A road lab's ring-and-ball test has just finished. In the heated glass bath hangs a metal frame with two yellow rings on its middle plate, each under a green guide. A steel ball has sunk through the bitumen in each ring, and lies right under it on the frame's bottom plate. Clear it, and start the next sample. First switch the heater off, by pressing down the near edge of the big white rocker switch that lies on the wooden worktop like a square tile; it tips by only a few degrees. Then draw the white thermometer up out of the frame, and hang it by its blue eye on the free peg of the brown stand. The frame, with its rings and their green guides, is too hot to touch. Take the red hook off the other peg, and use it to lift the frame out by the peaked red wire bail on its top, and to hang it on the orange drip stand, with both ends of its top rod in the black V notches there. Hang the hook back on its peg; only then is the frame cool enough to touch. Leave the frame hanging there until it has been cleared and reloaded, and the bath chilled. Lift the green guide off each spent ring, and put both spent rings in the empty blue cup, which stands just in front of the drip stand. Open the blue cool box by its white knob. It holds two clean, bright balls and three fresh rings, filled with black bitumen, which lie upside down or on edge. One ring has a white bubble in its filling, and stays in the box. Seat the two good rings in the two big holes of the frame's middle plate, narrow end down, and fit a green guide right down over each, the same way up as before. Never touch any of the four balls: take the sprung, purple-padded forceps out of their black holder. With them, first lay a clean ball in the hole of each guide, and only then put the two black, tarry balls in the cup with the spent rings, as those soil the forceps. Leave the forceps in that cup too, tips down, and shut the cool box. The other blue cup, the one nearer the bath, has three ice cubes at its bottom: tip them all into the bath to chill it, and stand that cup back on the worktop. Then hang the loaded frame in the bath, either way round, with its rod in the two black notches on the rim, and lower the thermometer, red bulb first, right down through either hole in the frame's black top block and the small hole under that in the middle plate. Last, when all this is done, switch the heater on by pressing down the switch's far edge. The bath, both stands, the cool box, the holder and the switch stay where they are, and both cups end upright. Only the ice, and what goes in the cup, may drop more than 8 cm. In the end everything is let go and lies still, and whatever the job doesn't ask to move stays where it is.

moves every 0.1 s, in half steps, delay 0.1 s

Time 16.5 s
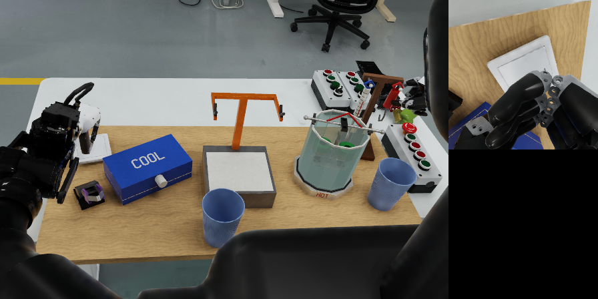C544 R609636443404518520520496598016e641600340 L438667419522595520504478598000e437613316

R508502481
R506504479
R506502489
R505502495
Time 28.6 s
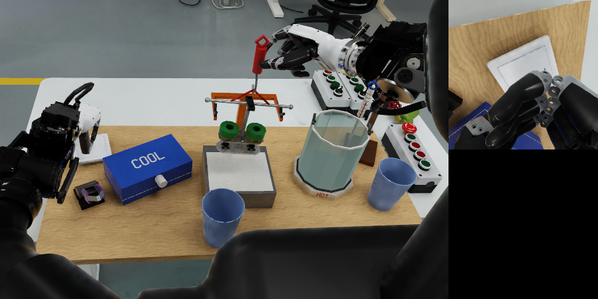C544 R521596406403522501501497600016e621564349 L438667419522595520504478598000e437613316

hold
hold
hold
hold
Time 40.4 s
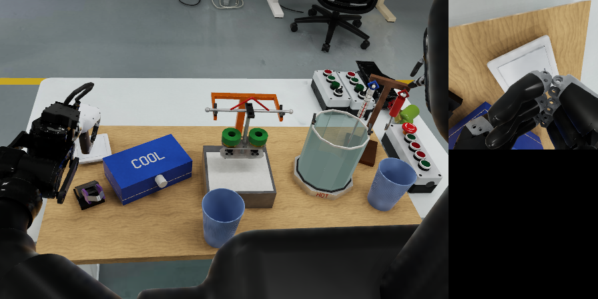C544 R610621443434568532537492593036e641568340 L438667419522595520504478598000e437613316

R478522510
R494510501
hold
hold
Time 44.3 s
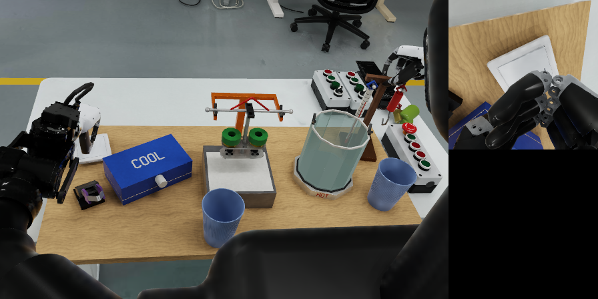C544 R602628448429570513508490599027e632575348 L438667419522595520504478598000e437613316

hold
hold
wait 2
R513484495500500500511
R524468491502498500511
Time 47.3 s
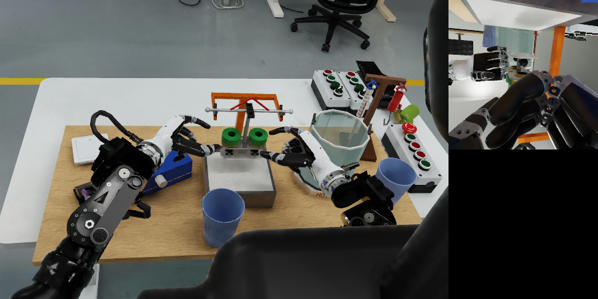C544 R533643405406487533533501594059e610645312 L507641404595508531468509594060e449637301

R500498508 L512498502
hold
hold
hold
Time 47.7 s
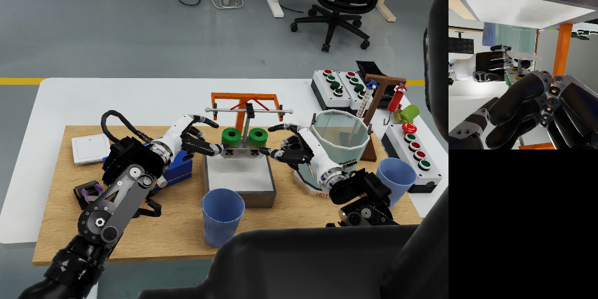C544 R533642406406487533533501594059e611644314 L508641404595507530469509595060e451638303

L511502504500500500488
L523504509500500500488
R482498507500500500485 L529504508500500500492
R462496515500500500485e489484545 L527502508
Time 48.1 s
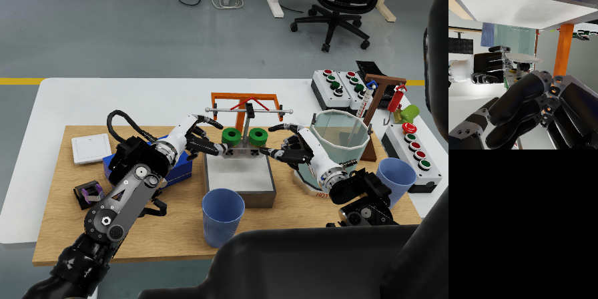C544 R532643406407488533534501594057e610644316 L512641406595508531468509594051e452638304

R469492510500500502460e496484540 L517500506500500500460
R498488512502502498460 L506500501500500500460
R503498505500502500467 L500502500500500500465
R500500500500500500467 L500502500500500500465
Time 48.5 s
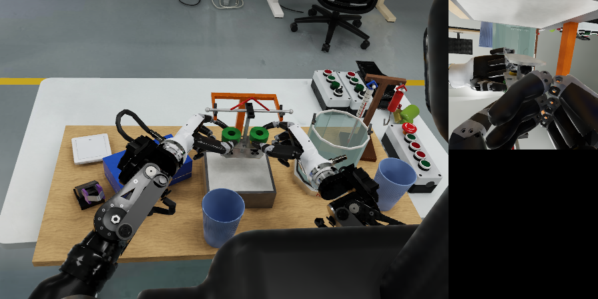C544 R528642408407487533534501594037e609642320 L514641406595508531468509594038e454639306

R500500500500500500467 L500502500500500500465
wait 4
L500490498
L500480498
R500490500 L489480483
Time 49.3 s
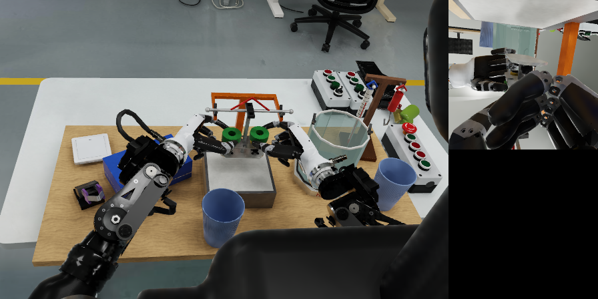C544 R528642408407487534534501594037e610642320 L514641406595508531468509594038e454639305

R500480500e512490519 L478484467
R513478484e529492508 L452492457500490500490
R530484472 L432492455500480500490e449490441
R545504452498494500490 L420504453499486504490e436476436
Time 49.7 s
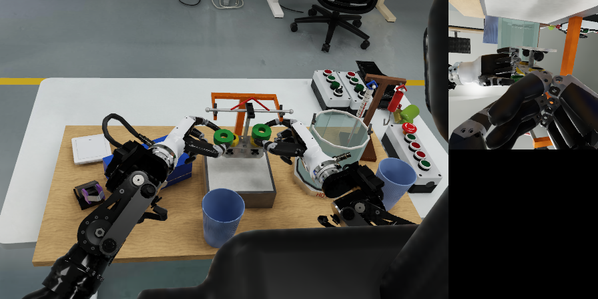C544 R530638405407487533533501594037e615641320 L505637398592507538462509592038e448638298

R551514441494486499490 L418518451496494507490
R544548454495484497490 L454548474493508513490
R531576470496482497490 L497574495492522519490
R509594494496492497490 L534572521492506517490e514502540
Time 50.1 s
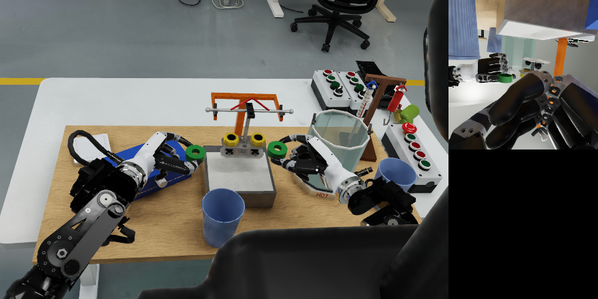C544 R537645395403487522521504598037e623641313 L497648392593517531467510594038e442635291

R493594515 L559560541495486513490e543522552
R476572519500510500490 L572544535498484508490
R470550525502518500490 L563534531499482504490
R475532513502510502490 L537528518500490500490
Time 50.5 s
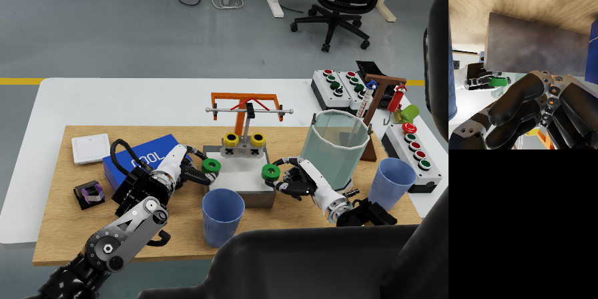C544 R535662399405489529528503596037e619643312 L507659400587526543454509588038e448638298

R485526501e484502507 L517526506
R496514499500500500527e499498506 L500516502500498500526
R500504502500500498527 L500506500500498500526
R500504500498500498519 L502498500500500500518
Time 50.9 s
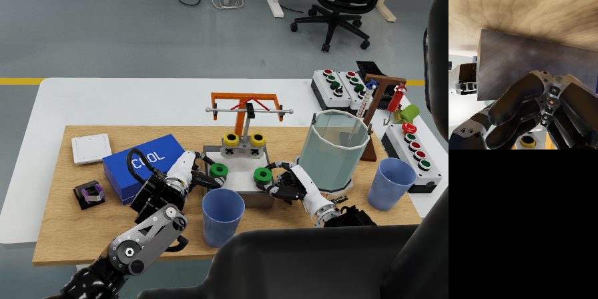C544 R533664399405488529529503596052e615644312 L509663400586525544453509588052e452640300

R500502500498500500506 L500498500500500500505e493494505
hold
L500494502
hold
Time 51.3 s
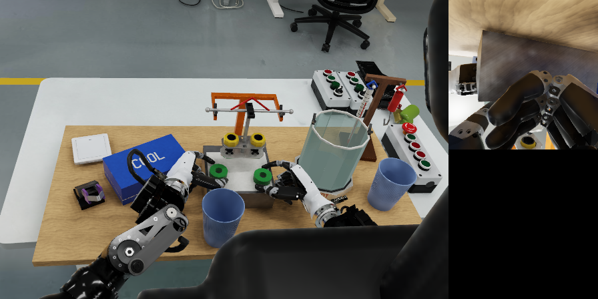C544 R533664400405488529529504596054e615644312 L510663400586525544453509588055e452640300

hold
hold
hold
hold
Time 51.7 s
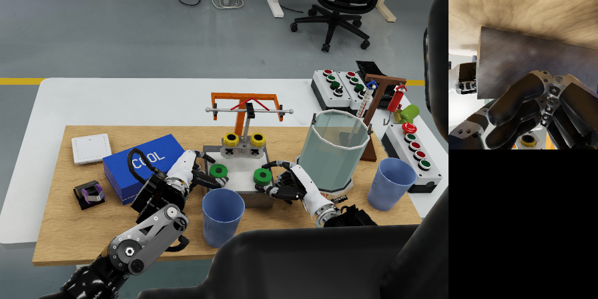C544 R533664400405488529529504596054e615644312 L510662400586525544453509588055e452640300

hold
hold
R511482496502502500492 L493486496500502500492
R520462492504506503492 L485470493500502498492
R515430499506516509495 L479446502509512486495
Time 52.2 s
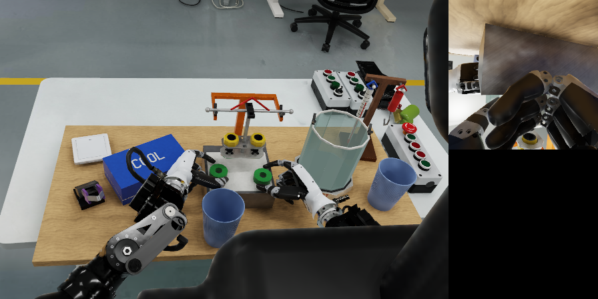C544 R535661399406487531531503595053e616644312 L509659399587524543454509588052e450639300

R505412507507526514500 L480432510518524473500
R488428528505504524500 L480440527519532465500
R476454548504478529500e483494531 L490448537519540459500
R487472542510478518500e492492531 L502466531515528468500
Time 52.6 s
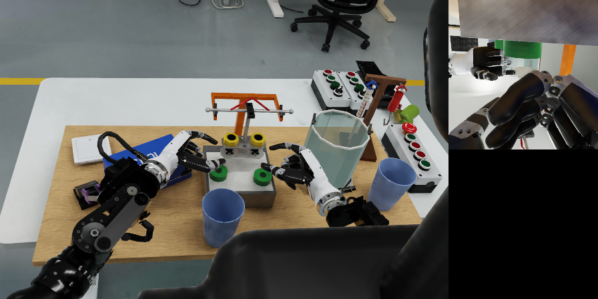C544 R534648405410472532532505595051e615644313 L507646403598495520481506598051e447636301

R485480515516482513500 L512486521508512479500
R494490507511490506500 L515498507502506490500
R499498504 L506502501
R500496502
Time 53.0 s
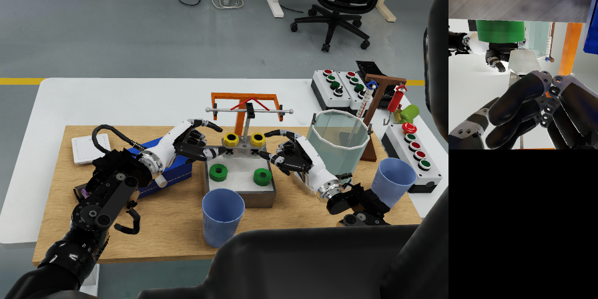C544 R532646406409465522524501597051e614643316 L509644406598486514486503599051e449635306

R502496502
R502496502
R500496502
hold
hold
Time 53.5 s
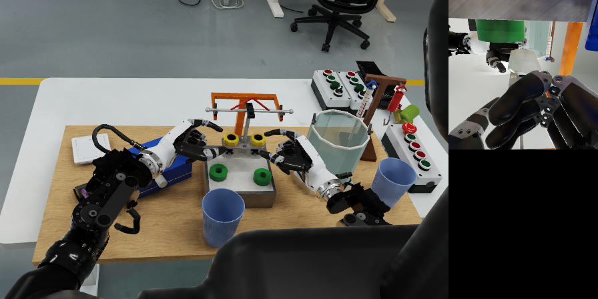C544 R532645407409465522524500597051e613643316 L509644406598486514486503599051e449635306

hold
R485492505500502502491 L520498502500500500491
R467486510500502502491 L540494506500500500491
R473488505500500500460 L530492504502500498460
R488494500500498500461e501494515 L510494502502500498460
R500500502500500500473e508494510 L502500500500500500475
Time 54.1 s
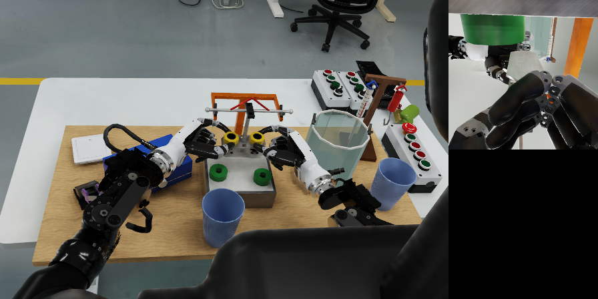C544 R528644408410464523525501597031e610643318 L514644406598485514486503599028e451636308

R500500500500500498473 L502500500500500500475
R500500500500500500473 L502500500500500500475
hold
hold
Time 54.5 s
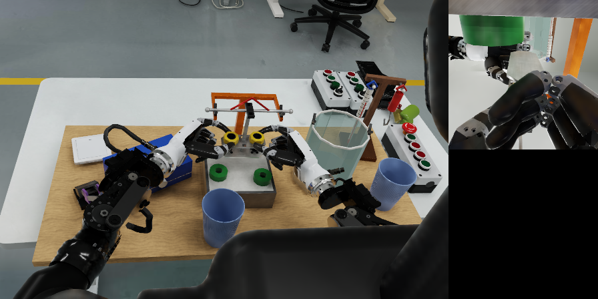C544 R528643408409465523524501597031e611642319 L514644406598485514486503599028e452636308

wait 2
R502500498
R503500496 L500500500
L498492500
L498484502
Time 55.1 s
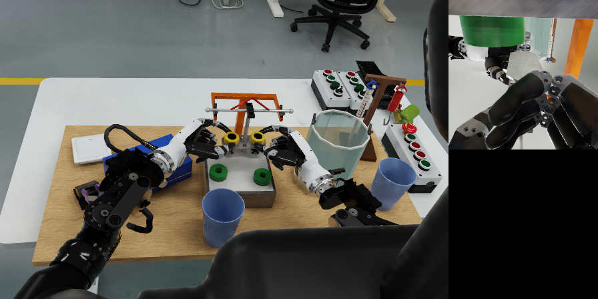C544 R528643408409464523524501597031e612642319 L514644406598485514486503599028e452636308

Re512492513 L498478502
Re512492513 L498476502
R504498503 L491486482
L489492463
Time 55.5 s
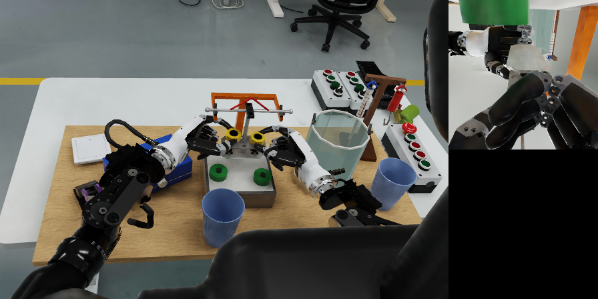C544 R528643408409465523524501597031e613641320 L515640405598485513487503599028e450636306

R500494500 L485504444499500506490
R500486500 L483506433500504510490
R500480500 L485516421501512535490
R500480500 L489528412500518559490
